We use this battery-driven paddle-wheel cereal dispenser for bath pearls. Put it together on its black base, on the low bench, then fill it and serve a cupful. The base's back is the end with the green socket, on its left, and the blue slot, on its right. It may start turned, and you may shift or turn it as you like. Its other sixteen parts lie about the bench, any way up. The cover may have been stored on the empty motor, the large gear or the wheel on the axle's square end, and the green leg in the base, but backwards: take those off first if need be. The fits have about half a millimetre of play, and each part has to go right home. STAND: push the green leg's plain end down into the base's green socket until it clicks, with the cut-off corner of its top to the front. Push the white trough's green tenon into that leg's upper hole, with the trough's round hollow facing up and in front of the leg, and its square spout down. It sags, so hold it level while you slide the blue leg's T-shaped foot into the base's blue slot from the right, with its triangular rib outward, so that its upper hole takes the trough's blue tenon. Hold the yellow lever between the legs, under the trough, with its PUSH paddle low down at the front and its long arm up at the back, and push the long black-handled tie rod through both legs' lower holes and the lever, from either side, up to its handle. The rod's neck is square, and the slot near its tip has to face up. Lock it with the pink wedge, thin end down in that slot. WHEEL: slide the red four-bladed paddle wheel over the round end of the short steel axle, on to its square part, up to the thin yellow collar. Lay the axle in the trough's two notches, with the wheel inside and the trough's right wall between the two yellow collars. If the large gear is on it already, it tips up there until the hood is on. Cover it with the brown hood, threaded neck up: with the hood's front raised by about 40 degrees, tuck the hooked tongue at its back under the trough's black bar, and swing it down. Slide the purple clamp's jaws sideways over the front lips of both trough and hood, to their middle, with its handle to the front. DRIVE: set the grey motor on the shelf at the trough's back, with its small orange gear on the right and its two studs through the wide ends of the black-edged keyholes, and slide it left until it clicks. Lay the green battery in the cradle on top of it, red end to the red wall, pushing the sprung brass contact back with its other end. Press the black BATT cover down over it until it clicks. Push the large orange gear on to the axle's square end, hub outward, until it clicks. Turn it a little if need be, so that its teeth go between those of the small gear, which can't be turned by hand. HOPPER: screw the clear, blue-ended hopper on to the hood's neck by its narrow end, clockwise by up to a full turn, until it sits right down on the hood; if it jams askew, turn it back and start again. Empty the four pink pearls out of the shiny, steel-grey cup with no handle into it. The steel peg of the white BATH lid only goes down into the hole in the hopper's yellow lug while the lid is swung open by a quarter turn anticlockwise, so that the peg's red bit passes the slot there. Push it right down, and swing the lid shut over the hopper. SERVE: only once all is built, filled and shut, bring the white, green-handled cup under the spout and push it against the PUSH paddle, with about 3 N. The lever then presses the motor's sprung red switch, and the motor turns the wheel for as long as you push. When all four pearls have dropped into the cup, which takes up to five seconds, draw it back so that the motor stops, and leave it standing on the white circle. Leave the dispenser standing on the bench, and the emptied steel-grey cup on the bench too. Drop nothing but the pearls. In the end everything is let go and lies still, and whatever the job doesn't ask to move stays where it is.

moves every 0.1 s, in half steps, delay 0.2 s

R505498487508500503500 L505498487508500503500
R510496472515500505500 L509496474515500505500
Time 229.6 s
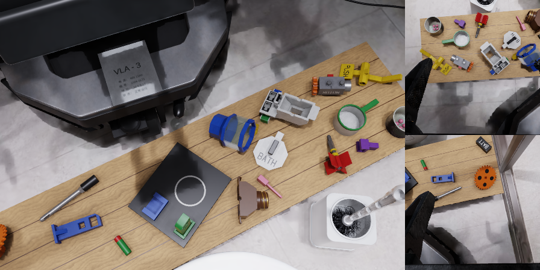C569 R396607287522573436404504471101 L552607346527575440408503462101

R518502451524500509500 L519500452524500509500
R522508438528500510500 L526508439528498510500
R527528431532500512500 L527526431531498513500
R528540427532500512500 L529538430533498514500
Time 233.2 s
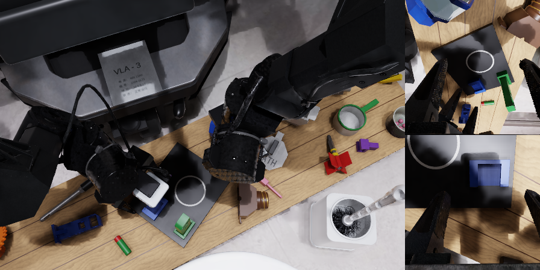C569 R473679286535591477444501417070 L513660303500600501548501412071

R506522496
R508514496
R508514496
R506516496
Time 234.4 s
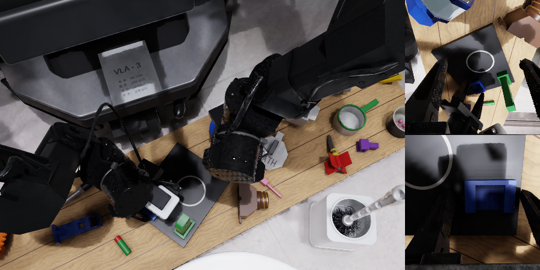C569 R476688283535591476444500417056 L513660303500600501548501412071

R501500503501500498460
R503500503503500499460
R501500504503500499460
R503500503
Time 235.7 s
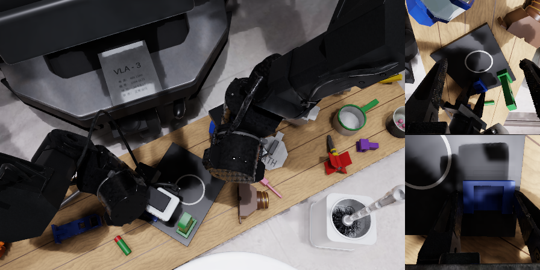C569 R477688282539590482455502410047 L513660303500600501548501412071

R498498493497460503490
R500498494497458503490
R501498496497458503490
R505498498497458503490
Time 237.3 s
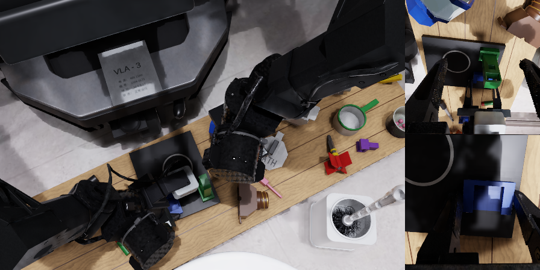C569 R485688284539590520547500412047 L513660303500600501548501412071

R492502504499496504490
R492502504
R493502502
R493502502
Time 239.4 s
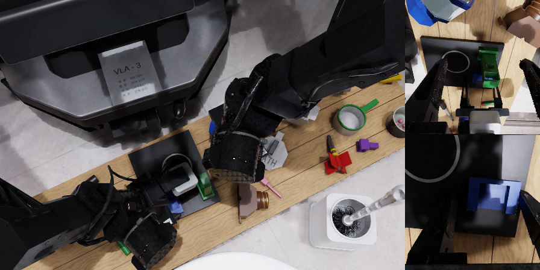C569 R484688285536591522552500414057 L513660303500600501548501412071

R459474483523558502493 L462522469500506500500
R440486472526568505489 L435536449498512499500
R436490471528568506493 L419542437497516501500
R445490476528566506489 L438536452499512502500
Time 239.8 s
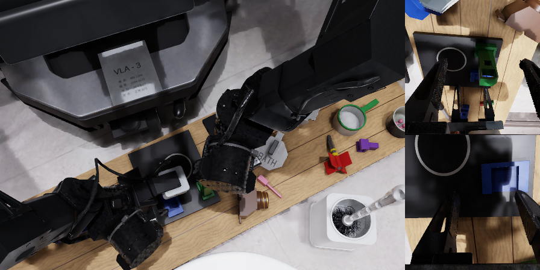C569 R477684286537589525532513406051 L509663299501600501546500411071

R449490477527564508492 L471528475
R455488477527564508489 L493516491
R459488477528564506492 L496510492497498501500
R467490480530564506489 L501506498
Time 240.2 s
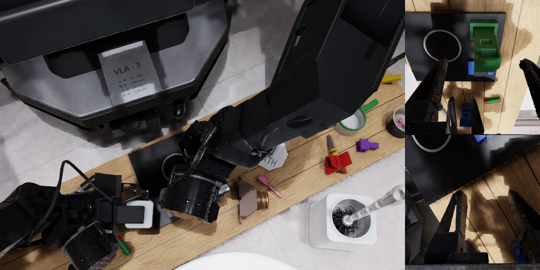C569 R465682285541587528489535407038 L500669292500600501540501408071

R473492482529564508492
R485490484531562509489
R491490484531562509492
R502492488531562507489
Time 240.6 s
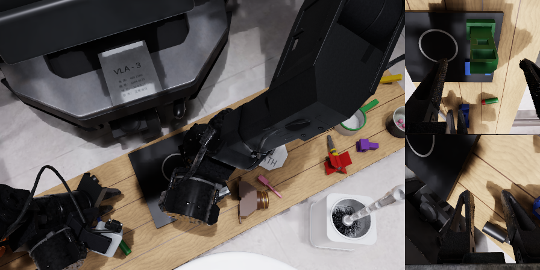C569 R457681284545584529449552431025 L500670291500600500541500409071

R506494494531560507492
R522492497533558508491
R533490497535558510494
R543490498533556508491
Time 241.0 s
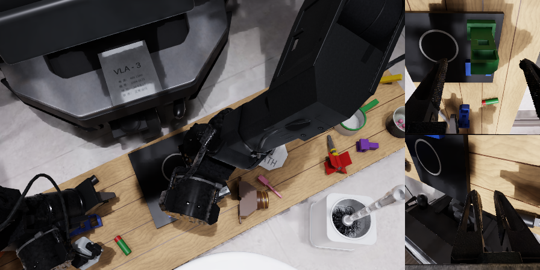C569 R456680285550581531423558472011 L500670291500600500541500409071

R550490503533556508494
R561492503533556508500
R569490504533556508500
R577490504535556508500
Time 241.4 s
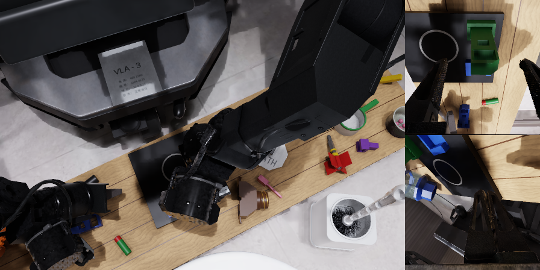C569 R460678289552578533415549519000 L500670291500600500541500409071

R581490506535554508500
R586490510537554509500
R589490513539554510500
R595494515539552510500
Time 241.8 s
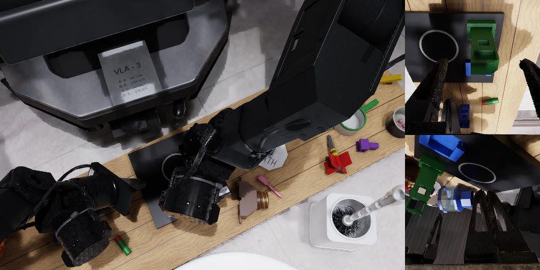C569 R472677293556575534426528561000 L500670291500600500541500409071

R600496512537552509500
R570522500523534502500
R540546489506516496500
R516540480501510496500
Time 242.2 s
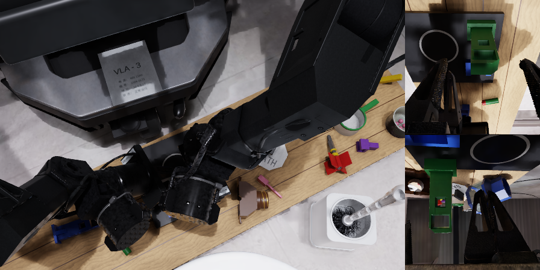C569 R487678299559572536448500586000 L500670291500600500541500409071

R513514481499508496500
R516494478498508495500
R519490477498508495500
R518492479498508493500
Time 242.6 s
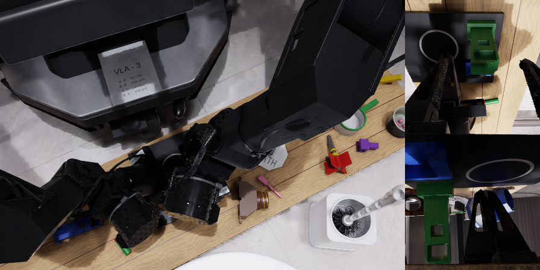C569 R488684300559572537450496587000 L500670291500600500541500409071

R518492479498508493500
R512494485498506495500
R505498491
R504498495
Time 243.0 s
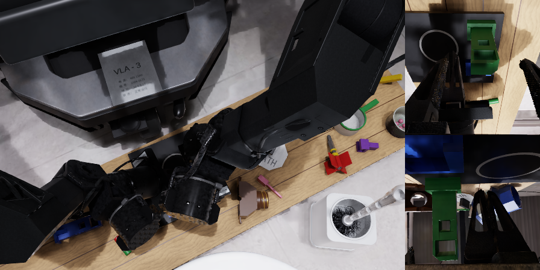C569 R489684298561571535452498588000 L500670291500600500541500409071

R500500500
hold
R503510499497500508500
R504518499496500511500
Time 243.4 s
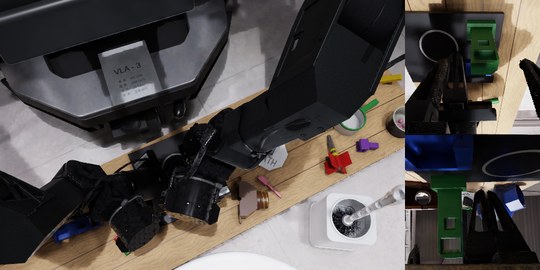C569 R490683297562571534453499588000 L500670291500600500541500409071

R509516499494500511500
R508516503495500507500
R506514502495500502500
R504510499
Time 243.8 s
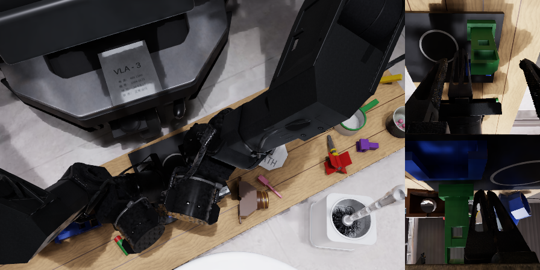C569 R491686296558575531454500589000 L500670291500600500541500409071

R500512500
R499514497
R498510499
R498506499
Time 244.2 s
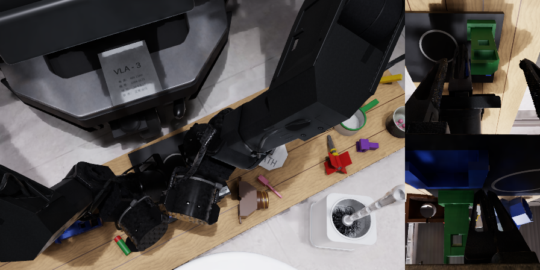C569 R491688296558576530454500589000 L500670291500600500541500409071

hold
hold
hold
L500516500500500500481
L500530500500500500481
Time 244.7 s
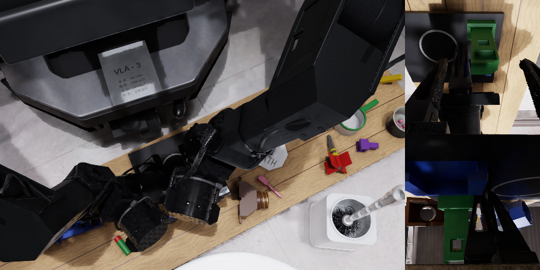C569 R491689296558576530454500589000 L500670291500600500541500409071

L501536503503500499490
L499526502
L499518497
L499516497
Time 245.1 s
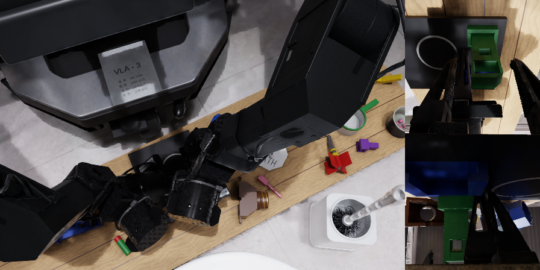C569 R491689296558576530454500589000 L500675291500600500541500409053

L501518498
L500518500
L500512500
L500512500
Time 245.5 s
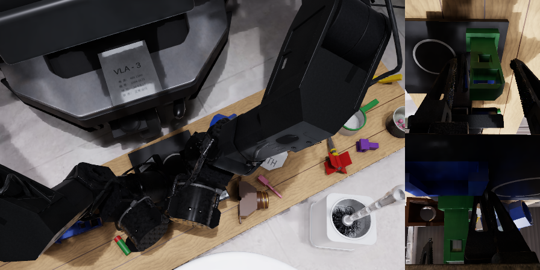C569 R491689296558576530454500589000 L500678291500600501541500409053

L498514499
L500512500
L500506500500500500460
L501502498498500499460
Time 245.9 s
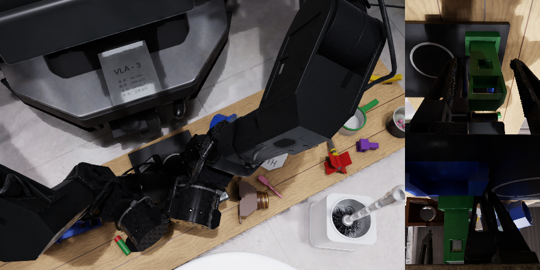C569 R491689296558576530454500589000 L500680291500600501541500409053

L498502499500500500461
L499500497500500500475
L500500500500500500475
L500500500500500500475
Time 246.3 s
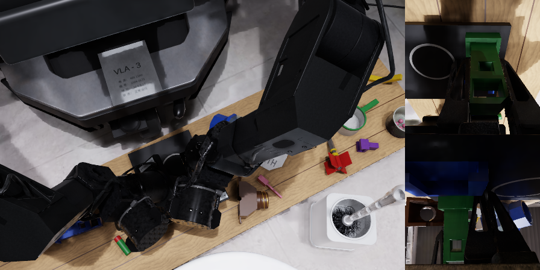C569 R491689296558576530454500589000 L500680291500600500541500409026

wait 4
L499494502
L497488501
L497484503501500498490
L497480503
L497474503
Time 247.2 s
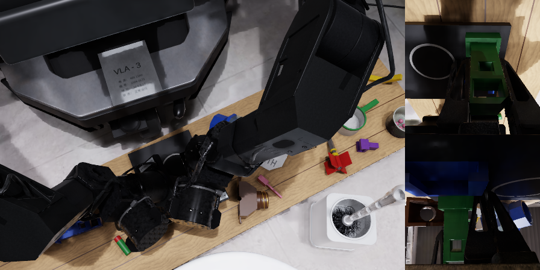C569 R491689296558576530454500589000 L500680291500600500541500409026

L497472501
L496472501
L495474502
L496474501
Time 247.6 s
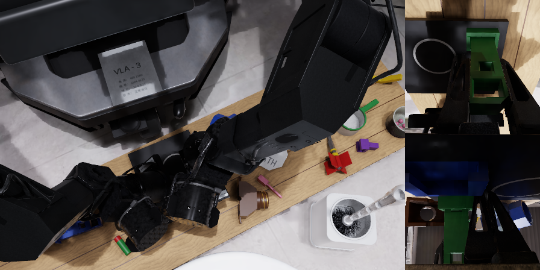C569 R491689296558576530454500589000 L500677291501600500541500409026

L496472499
L497480497
L496488499
L496494501
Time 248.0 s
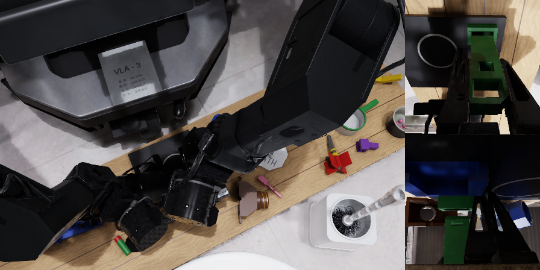C569 R491689296558576530454500589000 L500673291501600501541500409026

L496494501
L496494501
L496496501
hold
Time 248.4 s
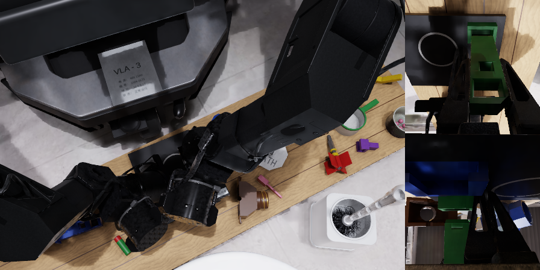C569 R491689296558576530454500589000 L499672291501600501541500409026

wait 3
R495488496 L501498498500538500490
R488476491 L501498498501576498490
R478456486499500502516 L501498498500588500490
R467444480499500502516 L497498501500588500490
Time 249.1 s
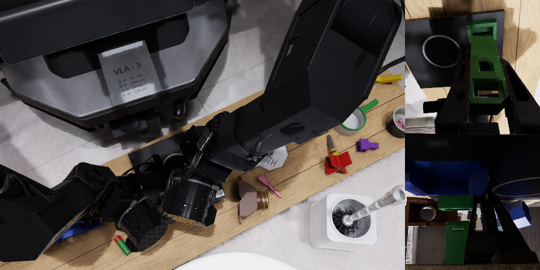C569 R491688295558576530454500589000 L499672291501600500523500403026

R445434470499504502540 L499500502500586500490
R425430460499506504540 L497500501499588502490
R414428456498506506540 L502502501501588503490
R414426454496506505540 L506502500502586501490
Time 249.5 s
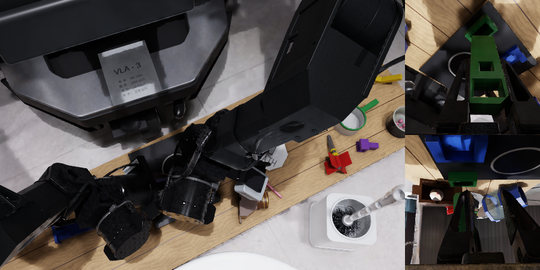C569 R483677291557577528455501589036 L499671292502600500458500409026

R430438464499506504540 L507502498500586500490
R445452476499504504527 L506502500500584500490
R469476491499502502512 L506502500500584500490
R485492501 L506502500500586500490
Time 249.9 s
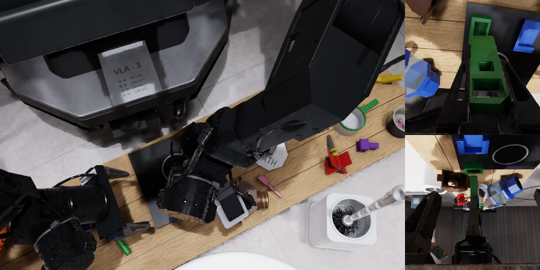C569 R470664282557579523459503591093 L499671292501600499411500455026

R496500505 L505504498500586500490
R497500503 L505504498500586500490
R496500505 L506504500502584501490
R497500503 L506504500502584501490
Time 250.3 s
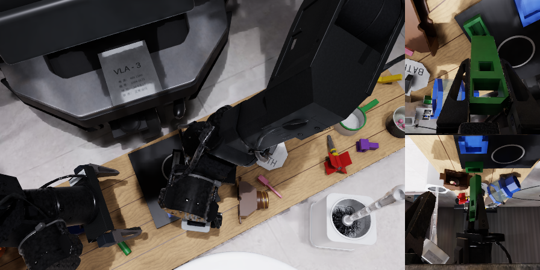C569 R467662281557579523459503591100 L499671292500600499402500519026

L505504498500586500490
L505504498500586500490
L504508499500568500490
L504512499500552500490
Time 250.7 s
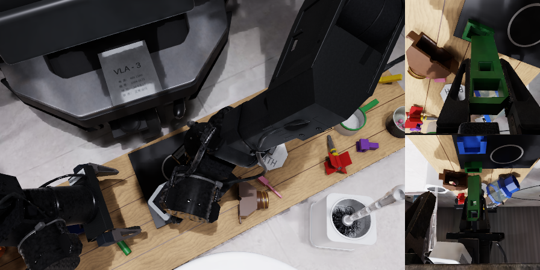C569 R467662281557579523459502591100 L499671292499600500434499575026

L505516498501526498490
L503518497
L504516499
L506510500
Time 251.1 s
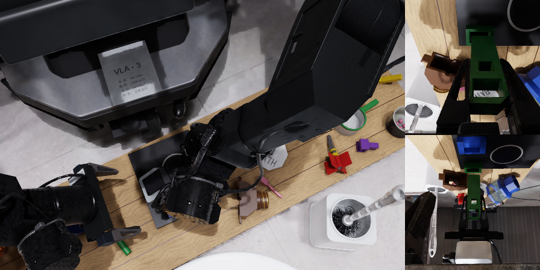C569 R467662281557579523459502591100 L499672291499600500460500592026

L506508500
L504506499
L504506501
L504506501
L504506501
L502504501
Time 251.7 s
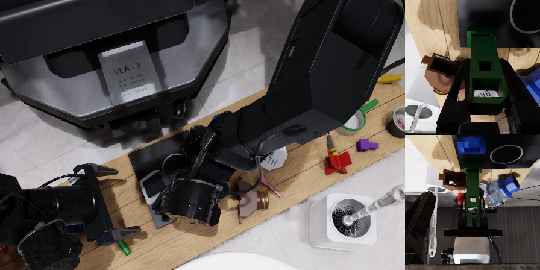C569 R467662281557579523459502591100 L499673291499600500460500591026

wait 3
L500502500
L499506502
L499508502
L500508500
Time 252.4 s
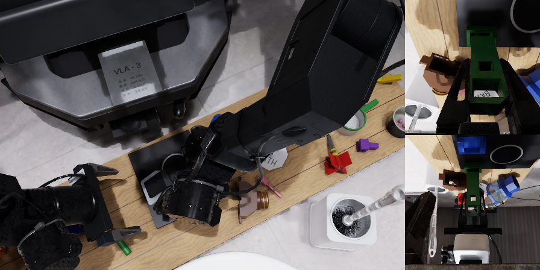C569 R467662281557579523459502591100 L500674291499600500459500591026

L500506500
L500506500
L500506500
L501506503
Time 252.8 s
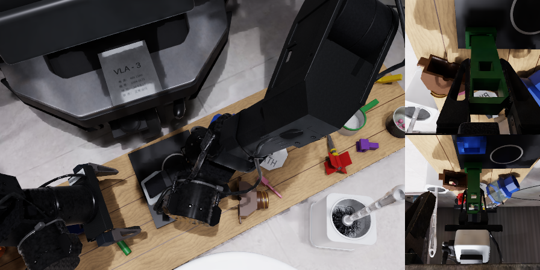C569 R467662281557579523459502591100 L500675292499600500459499591026

L501506503
L501506503
L499506502
L499506502
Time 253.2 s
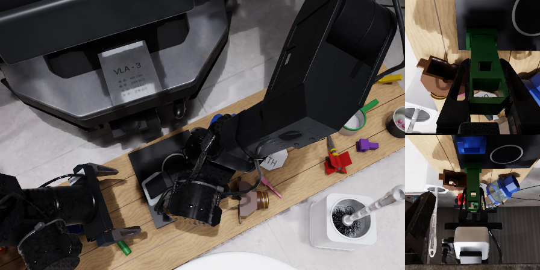C569 R467662281557579523459502591100 L500676291499600500459500591026

L499504502
L499504504
hold
hold
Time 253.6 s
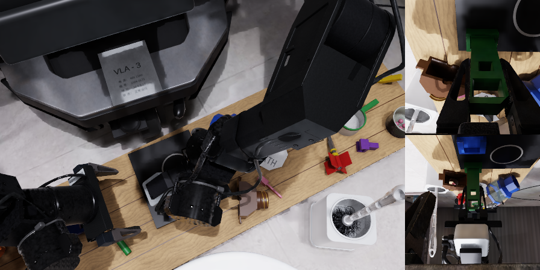C569 R467662281557579523459502591100 L500677291500600500459500591026

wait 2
L497506501
L498512499
L498516499
L498516499
L499514504499500504490
